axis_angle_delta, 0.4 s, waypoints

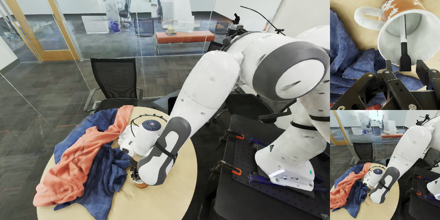R 590 291 110, 21 26 -94, -76 65 1, 41. Camera 353 450 805, 29 -65 -71, -91 -41 1

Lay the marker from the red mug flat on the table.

position: 0.3 0.5 -0.4; rotation: 0.33 -0.93 0.15 0.6; gripper: 4.1
